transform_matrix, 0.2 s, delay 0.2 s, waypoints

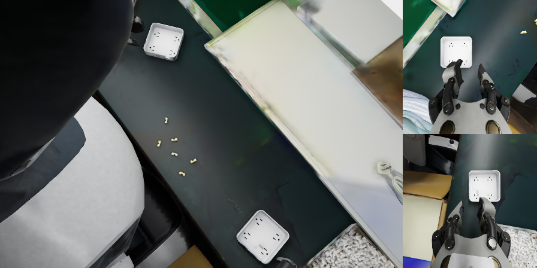R 229 -372 91, -12 68 -72, 99 17 0, 32. L 325 354 89, 43 -54 -72, -78 -62 0, 33. Camera 140 -195 970, 17 22 -96, 79 -61 0
right matrix: -0.124 0.985 -0.119 0.229 0.711 0.172 0.682 -0.372 0.692 0.000 -0.722 0.091; gripper: 0.032
left matrix: 0.443 -0.784 0.434 0.325 -0.566 -0.620 -0.544 0.354 0.695 -0.004 -0.719 0.089; gripper: 0.033

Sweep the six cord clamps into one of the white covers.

right matrix: -0.116 0.987 -0.114 0.222 0.713 0.162 0.682 -0.350 0.691 -0.003 -0.723 0.074
left matrix: 0.449 -0.782 0.432 0.337 -0.567 -0.623 -0.539 0.335 0.691 -0.003 -0.723 0.073; gripper: 0.032
